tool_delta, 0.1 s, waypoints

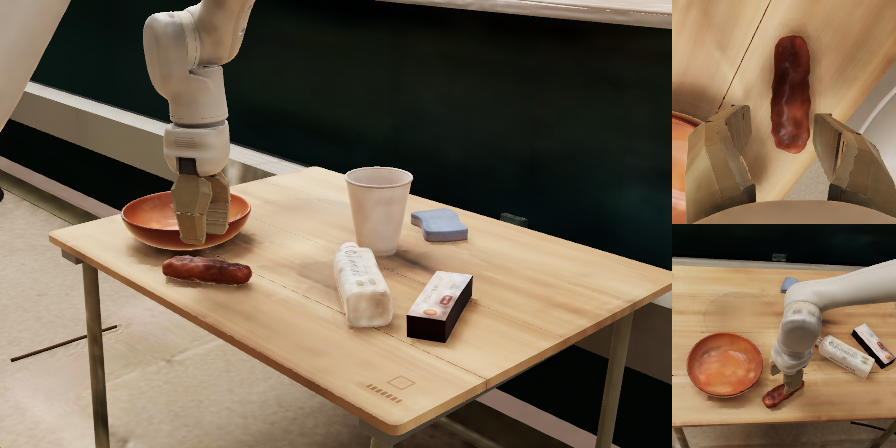R -189 440 1199, 0 100 -1, -28 -1 -96, 99. Camera 513, 0 34 94, 100 0 0

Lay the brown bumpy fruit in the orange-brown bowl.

R503505506500500500501
